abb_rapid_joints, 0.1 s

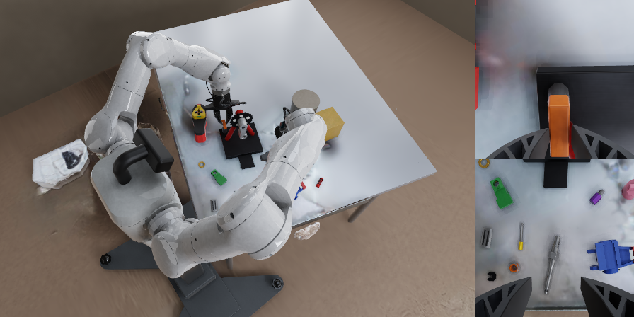R joints 64 -66 -66 -98 92 37 58, 389 -124 317, -3 26 -97, 94 -33 -11, 38. L joints -34 -64 81 -81 123 22 48, 439 262 95, -9 -20 -98, 92 -39 -1, 26. Camera -6 -449 1199, 30 41 -86, 81 -59 0
T_ROB_R: MoveAbsJ [64.4,-66.4,-65.8,-97.7,92.3,36.9,58.4], vmax, fine, tool0;
T_ROB_R: g_MoveTo 37.9;
T_ROB_L: MoveAbsJ [-34.1,-64.4,81.0,-80.5,123.3,21.5,47.9], vmax, fine, tool0;
T_ROB_L: g_MoveTo 26.1;

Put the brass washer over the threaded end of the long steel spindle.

T_ROB_R: MoveAbsJ [64.5,-62.8,-66.7,-101.3,94.0,35.6,53.8], vmax, fine, tool0;
T_ROB_R: g_MoveTo 36.0;
T_ROB_L: MoveAbsJ [-35.3,-64.1,81.1,-80.5,123.0,21.9,48.9], vmax, fine, tool0;
T_ROB_L: g_MoveTo 27.3;
